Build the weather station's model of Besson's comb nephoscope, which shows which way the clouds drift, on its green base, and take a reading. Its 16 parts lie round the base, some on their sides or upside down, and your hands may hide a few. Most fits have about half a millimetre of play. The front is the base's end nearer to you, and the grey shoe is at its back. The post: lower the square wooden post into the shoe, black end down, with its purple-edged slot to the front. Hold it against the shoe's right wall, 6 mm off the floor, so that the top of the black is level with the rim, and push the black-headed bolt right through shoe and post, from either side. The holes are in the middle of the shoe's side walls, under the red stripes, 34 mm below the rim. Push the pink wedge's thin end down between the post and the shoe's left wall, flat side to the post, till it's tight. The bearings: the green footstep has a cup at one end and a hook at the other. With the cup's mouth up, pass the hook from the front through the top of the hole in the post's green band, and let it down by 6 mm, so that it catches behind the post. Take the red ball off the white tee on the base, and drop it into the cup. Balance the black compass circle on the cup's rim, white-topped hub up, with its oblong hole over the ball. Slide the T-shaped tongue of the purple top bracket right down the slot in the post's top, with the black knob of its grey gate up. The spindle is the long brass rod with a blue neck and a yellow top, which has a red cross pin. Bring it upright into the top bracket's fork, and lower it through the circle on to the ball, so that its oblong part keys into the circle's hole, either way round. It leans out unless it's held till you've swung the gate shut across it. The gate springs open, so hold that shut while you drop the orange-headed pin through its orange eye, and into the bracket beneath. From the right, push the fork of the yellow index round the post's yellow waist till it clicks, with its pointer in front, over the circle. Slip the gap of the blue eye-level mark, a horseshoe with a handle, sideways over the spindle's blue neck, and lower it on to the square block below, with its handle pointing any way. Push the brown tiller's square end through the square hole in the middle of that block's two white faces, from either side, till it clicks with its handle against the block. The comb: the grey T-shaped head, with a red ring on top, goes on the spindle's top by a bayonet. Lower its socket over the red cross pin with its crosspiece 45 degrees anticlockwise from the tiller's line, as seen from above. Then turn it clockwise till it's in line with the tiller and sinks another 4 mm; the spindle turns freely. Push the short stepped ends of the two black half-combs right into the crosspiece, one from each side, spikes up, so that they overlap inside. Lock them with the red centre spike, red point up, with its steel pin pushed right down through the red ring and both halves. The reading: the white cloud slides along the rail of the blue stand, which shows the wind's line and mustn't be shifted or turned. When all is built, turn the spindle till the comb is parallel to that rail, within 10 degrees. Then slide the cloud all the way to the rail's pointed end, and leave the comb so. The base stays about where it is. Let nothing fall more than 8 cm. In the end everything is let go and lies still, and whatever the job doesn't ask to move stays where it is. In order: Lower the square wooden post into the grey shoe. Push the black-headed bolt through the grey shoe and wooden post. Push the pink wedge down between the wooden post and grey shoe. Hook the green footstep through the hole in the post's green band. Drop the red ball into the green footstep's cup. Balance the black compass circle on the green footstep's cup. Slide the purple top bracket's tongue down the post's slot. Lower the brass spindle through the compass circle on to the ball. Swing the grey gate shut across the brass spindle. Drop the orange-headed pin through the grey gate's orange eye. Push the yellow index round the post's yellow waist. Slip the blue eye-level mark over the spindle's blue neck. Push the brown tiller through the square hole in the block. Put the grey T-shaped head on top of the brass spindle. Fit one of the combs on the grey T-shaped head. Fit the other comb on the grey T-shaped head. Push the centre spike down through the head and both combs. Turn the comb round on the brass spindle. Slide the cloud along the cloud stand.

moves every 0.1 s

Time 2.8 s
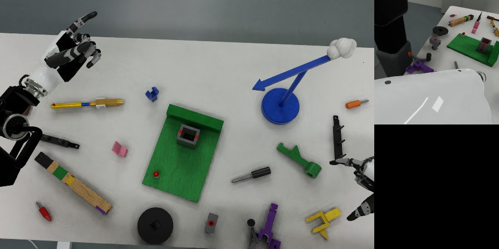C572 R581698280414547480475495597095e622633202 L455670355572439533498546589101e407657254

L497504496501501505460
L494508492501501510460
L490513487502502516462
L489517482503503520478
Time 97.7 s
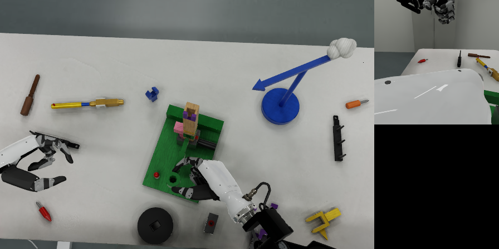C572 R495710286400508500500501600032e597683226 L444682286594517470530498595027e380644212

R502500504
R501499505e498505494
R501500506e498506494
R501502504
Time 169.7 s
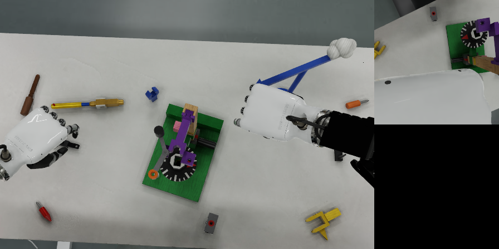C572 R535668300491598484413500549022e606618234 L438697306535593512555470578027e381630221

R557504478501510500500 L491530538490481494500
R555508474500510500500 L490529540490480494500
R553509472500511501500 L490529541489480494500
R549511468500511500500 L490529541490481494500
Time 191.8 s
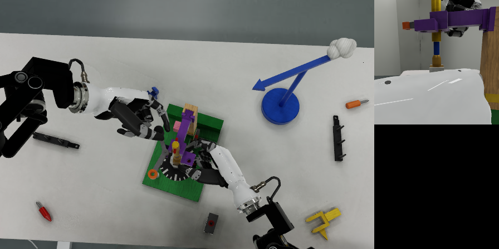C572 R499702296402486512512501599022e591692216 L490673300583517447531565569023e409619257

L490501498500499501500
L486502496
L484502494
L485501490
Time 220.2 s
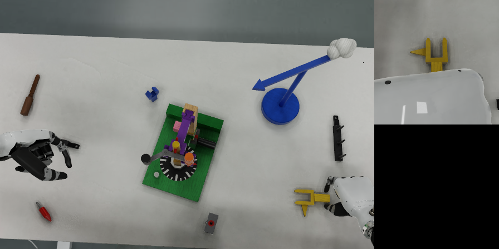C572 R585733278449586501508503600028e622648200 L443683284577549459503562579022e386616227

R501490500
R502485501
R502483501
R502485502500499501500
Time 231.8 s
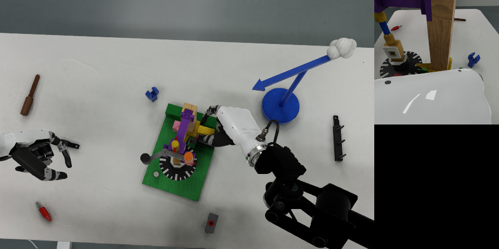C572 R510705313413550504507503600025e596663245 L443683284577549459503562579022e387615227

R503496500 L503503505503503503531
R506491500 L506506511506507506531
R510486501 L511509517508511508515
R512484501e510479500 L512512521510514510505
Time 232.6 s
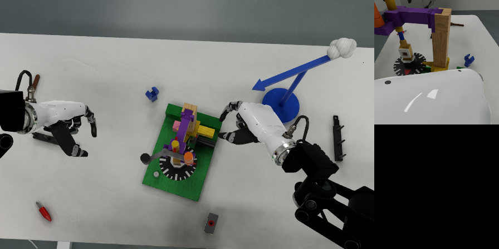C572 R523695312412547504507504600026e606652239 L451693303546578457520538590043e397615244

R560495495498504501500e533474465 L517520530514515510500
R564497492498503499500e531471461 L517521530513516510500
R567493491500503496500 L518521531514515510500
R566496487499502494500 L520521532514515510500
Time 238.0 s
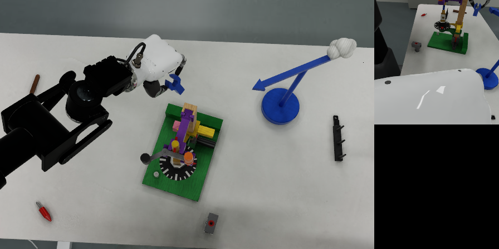C572 R594680281414551507506497600026e617618187 L492690337529596496561485578031e424622264

R472499515506495503500 L523448483493496478490
R470497513506494503500 L522448480494497478490
R471497513506494503500 L521449478494497478490
R457493513510492508500 L522451472496498477490
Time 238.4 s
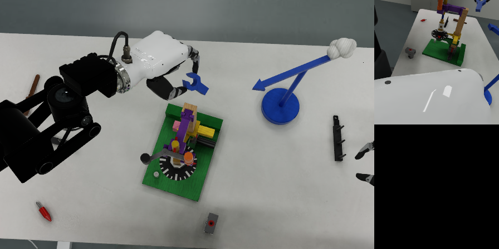C572 R581678288412546506499485599026e619623193 L503667326561578487549475584031e415619260

R443489512513490512500 L522453467498499477490
R441485505514492515500 L516471470501501483490
R446482501515494517500 L511488476503501488490
R455484497515498517500 L509495477503500490490
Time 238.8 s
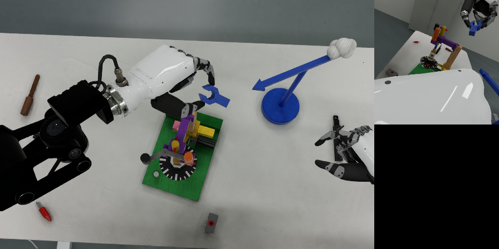C572 R560670292404526507496461592026e621631201 L510656314578561488542463583031e408620256

R460486495514501517500 L510494477504500490490
R457488494512502518500 L508496477505500491490
R453488495512503519500 L506499477506500492490
R459488496508501516500 L504500478506500492490
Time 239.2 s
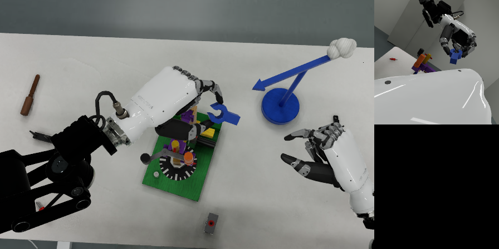C572 R545660292401505513507441580026e621643208 L513653306585552493536451579031e405623255

R472502496499502515500e490563496 L504501478505501491490e493521499
R474497498500502513500 L503500482504501493490e493523499
R475495498501501512500 L501499487503500495490
R476483500504501513500 L500498489503500495490
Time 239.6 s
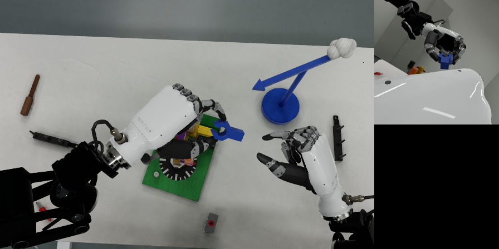C572 R534658292402485516522440577026e616666208 L515652298591542495531441575031e403630255

R478480501503502513500e475546502 L500499488503500495490
R486488500501501509500 L500500493501499497490e496515498
R494497498499499504500 L500501498e497513498
hold
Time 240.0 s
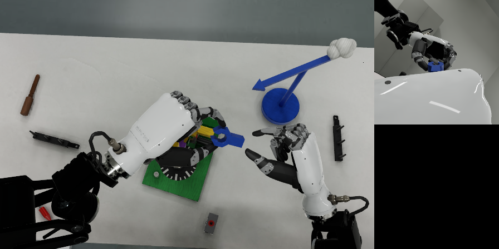C572 R530654292404476517528441575026e610676209 L514652296592539497528439574031e402634254

hold
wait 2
R493499500
R487498501499499501500
R485495501e486517502
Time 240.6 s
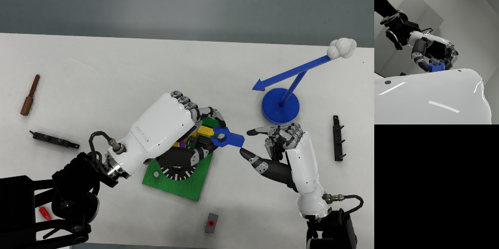C572 R527654292404476517528442576026e610677210 L514652296592539497528439574031e402634254

R487495501e484520499
R489499501
R491498501
R494498500e491510498
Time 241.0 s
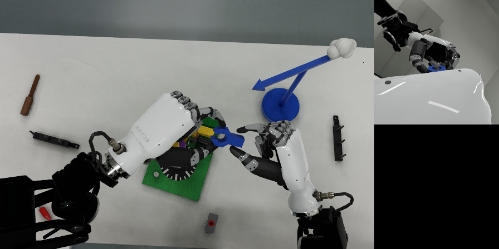C572 R523653293404476517528441576026e605682211 L514652296592539497528439574031e402634254

R497498500e493508496
hold
hold
hold
hold
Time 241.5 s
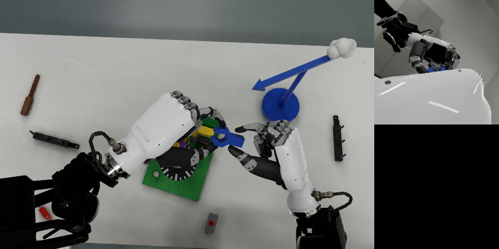C572 R522652293404475516528442576026e603684210 L514652296592539497528439574031e402634254

R500500500500500500470
R500501500500500500470
R500500500500500500490
R500500500500500500490
R500500500500500500490
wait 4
L500500500500500500522
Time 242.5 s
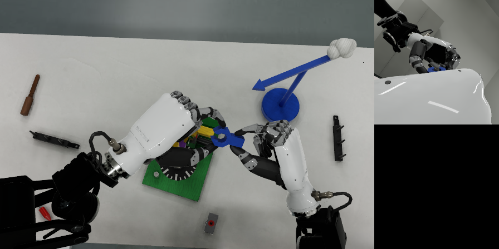C572 R522653293404475516528442576015e603684210 L514652296592539496528439574031e402634254

L500500500500500500522
L500500500500500500516
L500500500500500500505
hold
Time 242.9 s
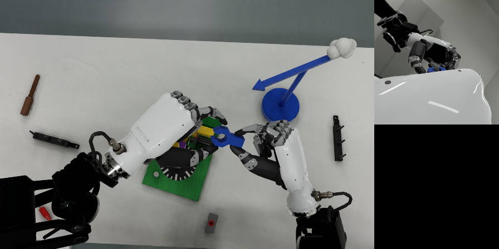C572 R522653293404475516528442576015e604684210 L514652296592539496528439574039e402634254

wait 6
R504506505497502498490
R507511510495503496490
R510513513494503494490
R512515515493504493490e498504492 Le497515497
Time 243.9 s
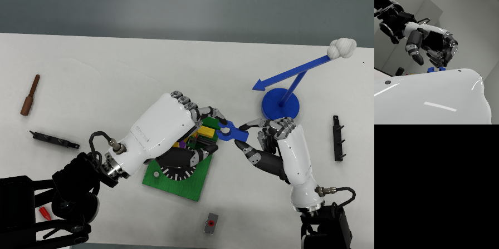C572 R525656297404481521528446579015e605683210 L514652296592539496528439574039e402634254

R514515513493505493490e497506490 Le496519496
R512518510491504495490
R513514509493504494490 L495498500
R514512509494504493490 L490495500
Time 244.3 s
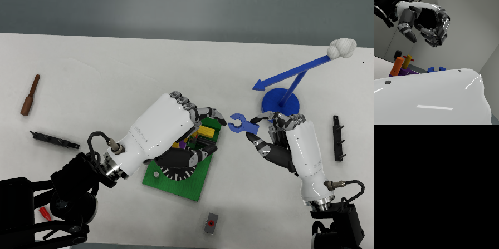C572 R531663302405493529529452583015e605683207 L514652296592539496528440574039e401638253

R512512506494503492490 L485493501e486511486
R510512503494502492490 L483493501e485512483
R505514500494500493490 L477499503500499502500
R500516498493499493490 L472503504499498503500
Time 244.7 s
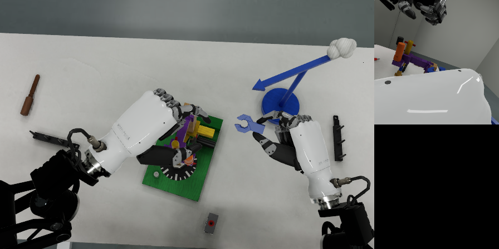C572 R535670303405508532526459587015e609679207 L506650296592539496529440575039e394638246

R494519496492497496490 L463513504498496506500
R490520495492496499490 L456523502497495510500
R488520495491497501490 L449529499496496512500
R486518494491497503490 L445530495496497513500
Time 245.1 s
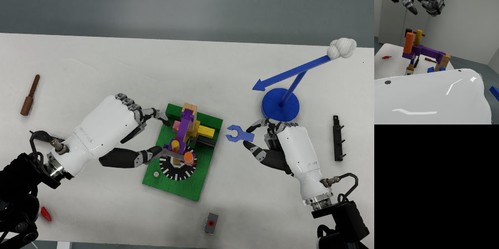C572 R530678301404512526521471593015e608679208 L488658296586550498533447578039e386632233

R484515494491496505490 L444531491497498514500
R484514494491496505490 L445531487498501513500
R482513492492496505490 L455527490498501511500
R482512491492496506490 L465523493498499509500
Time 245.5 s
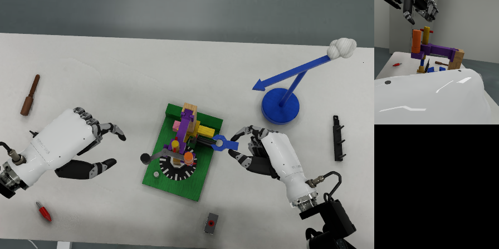C572 R523685298402508519518484597015e606682210 L469668293579562497540453579039e381626219

R481510491492497506490 L472520492499500507500
R481510491492497506490 L472520492498500507500
R481508491493496506490 L472519492498499507500
R483506492493497505490 L473518492498498507500
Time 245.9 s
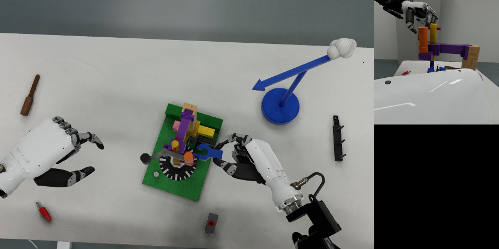C572 R517689295401502514514495599015e603685210 L459673291575566498541456580039e381623214

R486504495495498504490 L473519492497498507500
R488501496498498503490 L473519492497499507500
R489500498 L472518491497498506500
R490500500 L471518490496496505500
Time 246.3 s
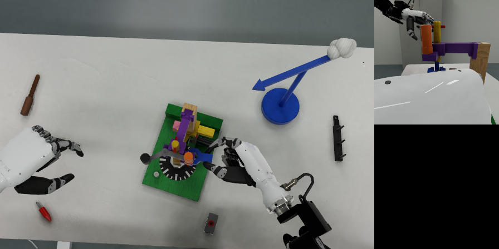C572 R511690294401498512512500599015e600687212 L447679288571570500540460582040e381620209

R494499501 L482513493497498504500
R498499501 L493508496498500503500
L499505497498501502500
L499505497498501503500
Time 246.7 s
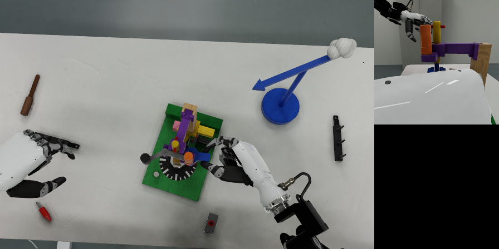C572 R511690294401498512512500599015e599687212 L444680287571571500539461583040e381619208

L499505497498501503500
L500505497498501502500
L500504498
L500502499
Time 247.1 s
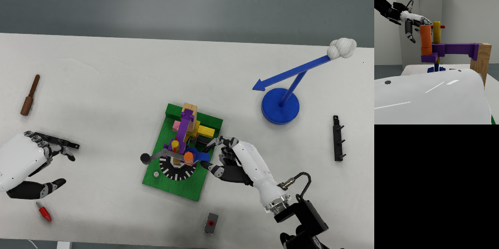C572 R510690294401498512512500599015e599687212 L444681287570572499540462584040e381618208

hold
hold
hold
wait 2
R498500500499501501490
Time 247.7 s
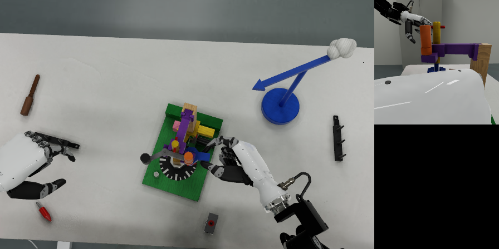C572 R510690294401498512512500599015e599687212 L444682286569572499540463584040e381618208

R496499500
R495499500
R495499500
R494500500
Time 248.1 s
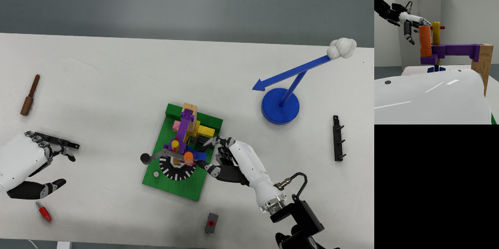C572 R508690294401497513513501599015e598689213 L444682286569572499540463584040e381618208

R493500501
R493499501
R493499501
R496500501
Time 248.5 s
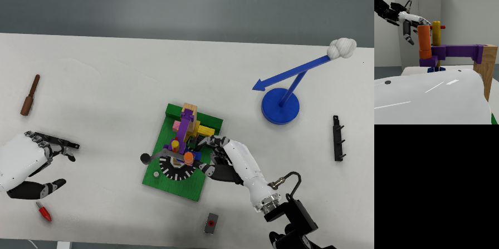C572 R506690295401497513513501599015e596690215 L444682286569572499540463584040e381618208

hold
hold
hold
R498500500
R497500500
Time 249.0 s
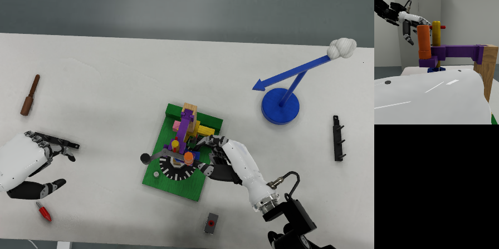C572 R505690295401497513513501599015e595690215 L444682286569572499540463584040e381618208

R496500500
R495500501
R495500501
R496500500
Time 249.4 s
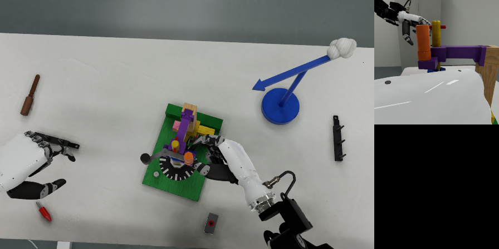C572 R503690295401497513513501599015e594690216 L444682286569572499540463584040e381618208

R498500500
hold
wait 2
R501503500
R501505500
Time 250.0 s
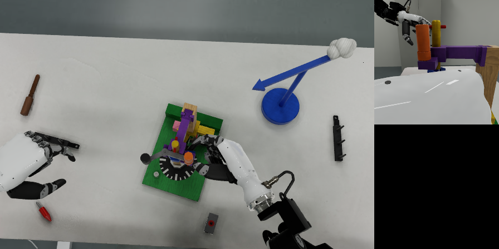C572 R503690295401497513513501599015e593691216 L444682286569572499540463584040e381618208

R501507500
R501508500
R500509500
R500509500
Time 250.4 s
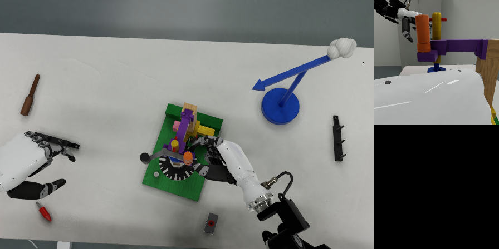C572 R503693295401497513513501599015e593691215 L444682286569572499540463584040e381618208

R500508500
R500506499
R501503499
hold
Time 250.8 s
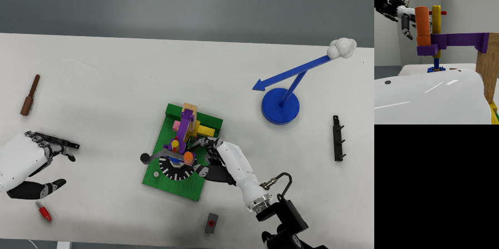C572 R503695295401497513513501599015e593691215 L444682286569572499540463584040e381618208

hold
hold
R500501500499500500521
R500500500499500500521
R500500500500500500510
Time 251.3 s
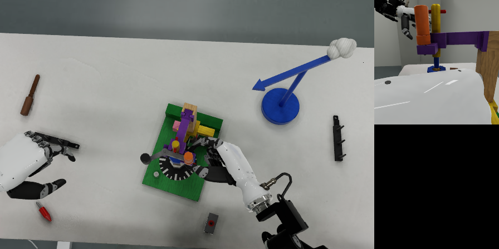C572 R503695295401497513513502599022e593691215 L444682286569572499540463584040e381618208

R500499500500500500505
hold
hold
hold
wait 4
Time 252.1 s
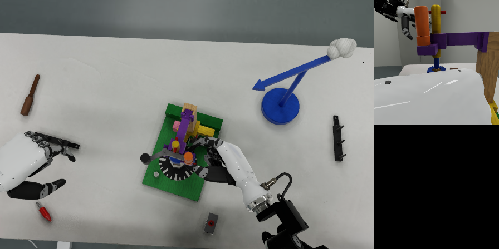C572 R503695295401497513513502599023e593691215 L444682286569572499540463584040e381619208

R503504500 L491505509500495500485
R506508499 L482510517499490501485
R510514499 L472516525497484500495
R512516499 L467520530496480499500
